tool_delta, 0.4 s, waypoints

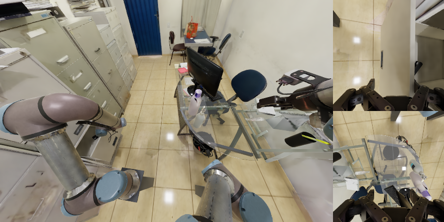R 433 339 257, 9 88 47, -99 1 16, 87. L -649 879 413, -31 95 1, -95 -31 4, 88. Camera 771, -4 80 59, 100 5 0

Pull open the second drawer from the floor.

R500500500500500500501 L498465489500499500499
